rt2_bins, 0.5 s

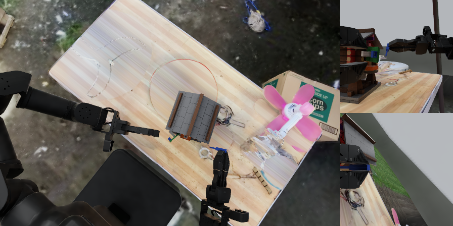R 454 -182 180, 87 49 -3, 36 -68 -64, 13. L 358 76 128, 48 -88 1, 1 -1 -100, 28. Camera 342 -12 985, 14 11 -98, 62 -78 0

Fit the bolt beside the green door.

0 137 128 111 194 160 126 255 128 128 128 128 128 128 189
